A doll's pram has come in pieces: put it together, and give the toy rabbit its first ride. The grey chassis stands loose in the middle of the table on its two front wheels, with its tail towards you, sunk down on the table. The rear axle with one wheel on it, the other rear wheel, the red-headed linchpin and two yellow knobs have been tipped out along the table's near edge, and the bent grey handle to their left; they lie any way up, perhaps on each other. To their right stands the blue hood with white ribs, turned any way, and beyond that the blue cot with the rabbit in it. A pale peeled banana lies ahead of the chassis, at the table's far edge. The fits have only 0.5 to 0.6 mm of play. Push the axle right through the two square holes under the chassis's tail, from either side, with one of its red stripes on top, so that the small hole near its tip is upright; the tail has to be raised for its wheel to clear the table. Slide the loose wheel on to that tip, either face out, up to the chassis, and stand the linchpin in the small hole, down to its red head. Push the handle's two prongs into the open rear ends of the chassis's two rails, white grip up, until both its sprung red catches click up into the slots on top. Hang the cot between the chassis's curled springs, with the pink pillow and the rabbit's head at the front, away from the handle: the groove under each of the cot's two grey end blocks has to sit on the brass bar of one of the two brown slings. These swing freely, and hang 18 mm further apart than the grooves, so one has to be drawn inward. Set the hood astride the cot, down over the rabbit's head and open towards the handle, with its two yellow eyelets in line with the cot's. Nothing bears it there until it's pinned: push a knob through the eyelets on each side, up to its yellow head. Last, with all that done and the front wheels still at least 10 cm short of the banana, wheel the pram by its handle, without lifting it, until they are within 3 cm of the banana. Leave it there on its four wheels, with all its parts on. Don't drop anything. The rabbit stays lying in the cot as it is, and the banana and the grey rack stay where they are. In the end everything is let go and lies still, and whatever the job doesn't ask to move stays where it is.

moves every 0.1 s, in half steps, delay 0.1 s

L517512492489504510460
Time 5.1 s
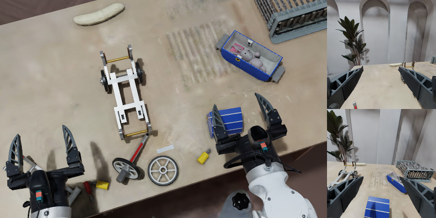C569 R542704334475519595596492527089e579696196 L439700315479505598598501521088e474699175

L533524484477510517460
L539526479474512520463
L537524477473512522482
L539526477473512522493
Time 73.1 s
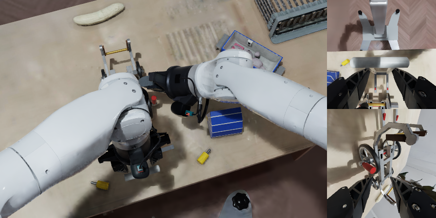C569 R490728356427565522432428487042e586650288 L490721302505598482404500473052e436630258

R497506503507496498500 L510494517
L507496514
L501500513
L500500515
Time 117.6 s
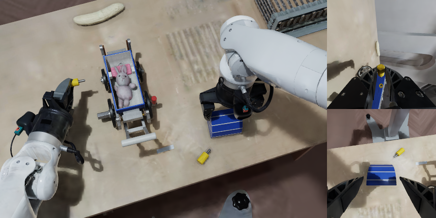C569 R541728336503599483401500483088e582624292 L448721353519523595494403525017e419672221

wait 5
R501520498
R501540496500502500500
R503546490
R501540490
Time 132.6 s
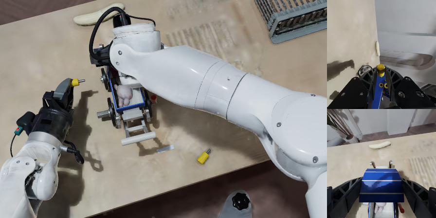C569 R477709365478585548596511524078e555638292 L448721353519523595494403525017e419672221

R496508499502500492490
R498514499
R500516500
R501518498
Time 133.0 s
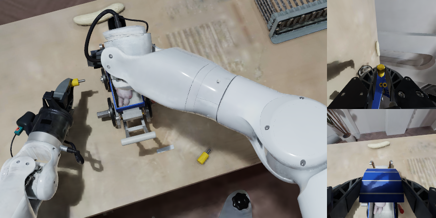C569 R477710366482585549597506524078e551638291 L448721353519523595494403525017e419672221

R501518496
R502520494
R502518494
R502518492
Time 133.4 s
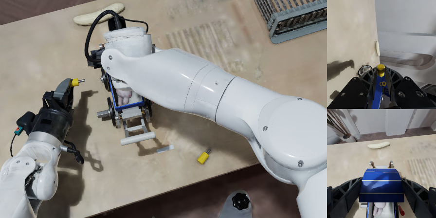C569 R477711366482585550597507524078e551638291 L448721353519523595494403525017e419672221

R502518492
R504516493
R502516492
R502516492
R503516490
R503516490
R502516492
R502516492
R502516492
R502516492
R502516492
R506508493498498501490
R508498494497498505490
R511490497496500507490
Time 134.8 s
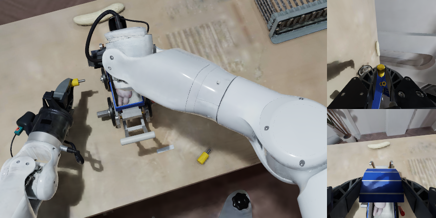C569 R477711366480585549597508525078e552638291 L448721353519523595494403525017e419672221

R510482501496500507490
R507476504498500508490
R505474503498500508490
R504486501
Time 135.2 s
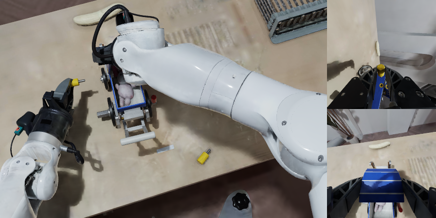C569 R479708366476585547596514525078e557637292 L448721353519523595494403525017e419672221

R502496501
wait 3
R501506498
R501512498502500501490
R501518496504500501490
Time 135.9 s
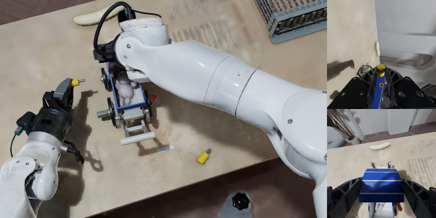C569 R479706366474585547596515525078e559637293 L448721353519523595494403525017e419672221

R502522494
R497514495
R495506497
R493506496503498495490
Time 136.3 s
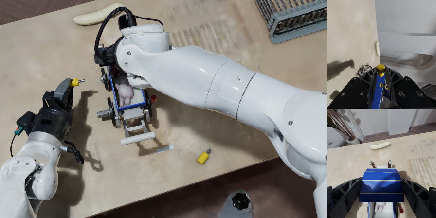C569 R479709365474584548596516525078e559638293 L448721353519523595494403525017e419672221

R495508497505498491490
R495508497503500488490
R494506498504500486490
R496510499502500492490
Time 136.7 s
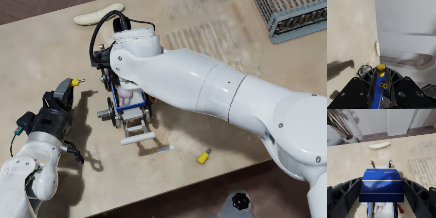C569 R478710365479584550596509525078e556638292 L448721353519523595494403525017e419672221

R498512499
R500514500
R501518498
R501520496
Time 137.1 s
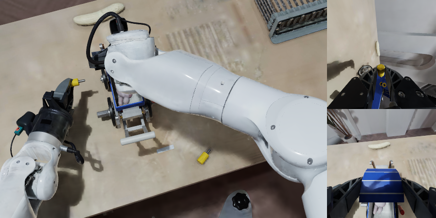C569 R477710366480584551596508525078e554638292 L448721353519523595494403525017e419672221

R502522494
R502522492
R503522490
R503520488
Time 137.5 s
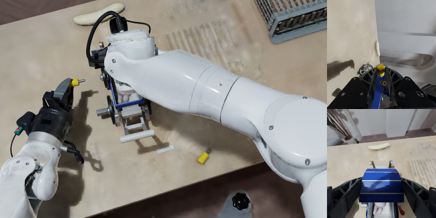C569 R477710367480583552597508525078e553638292 L448721353519523595494403525017e419672221

R503520488
R503520488
R503520490
R503520490
R503520488
R503520488
R503520488
R503520488
R503520488
R503520488
R505514491
R506506491496498501490
R508498492495498503490
R507492496495500503490
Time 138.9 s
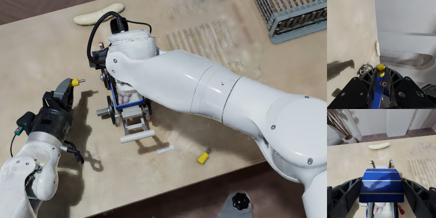C569 R477710366479584550596509525078e554638292 L448721353519523595494403525017e419672221

R506486502497500503490
R505480505499500504490
R505478505498500506490
R503480503
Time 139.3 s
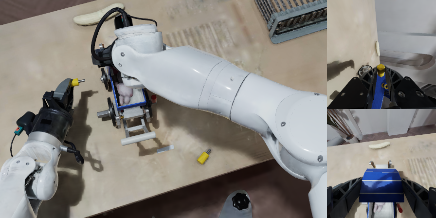C569 R478708366477584548596512525078e557637292 L448721353519523595494403525017e419672221

R503488503
R500496500
hold
hold
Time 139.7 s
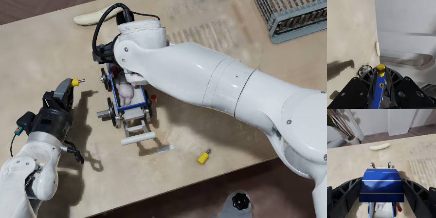C569 R479706366476584548596513526078e558636293 L448721353519523595494403525017e419672221

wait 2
R501504496
R500510494501502502490
R500516492
R501520490
R496514491
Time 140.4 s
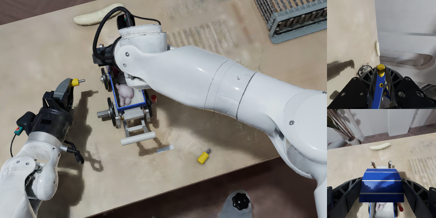C569 R479707365475584549596514525078e559637293 L448721353519523595494403525017e419672221

R493508494
R493504496502500494490
R493506496503500490490
R493508496503500488490
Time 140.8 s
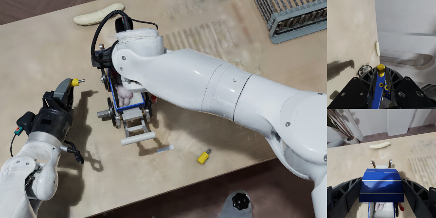C569 R478709364477584549596512524078e558638293 L448721353519523595494403525017e419672221

R494506498504500486490
R494508498504498493490
R498512501
R500514500
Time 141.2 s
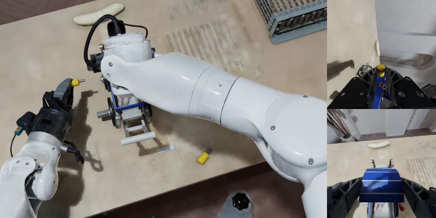C569 R477710364482584551597506525078e553638292 L448721353519523595494403525017e419672221

R502516499
R502514501
R501518498
R501516496
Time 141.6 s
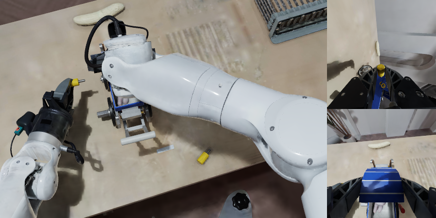C569 R477711364481583552597506525078e553638292 L448721353519523595494403525017e419672221

R502516494
R502516492
R502516492
R504516493
R504516493
R502516492
R502514492
R504514493
R504514493
R502514494
R502514494
R502514494
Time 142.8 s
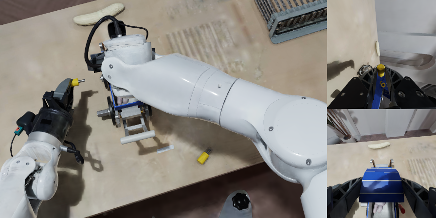C569 R477711365482583552597506525078e553639292 L448721353519523595494403525017e419672221

R502514494
R502514492
R503516495
R503520495
R503522495496498499490
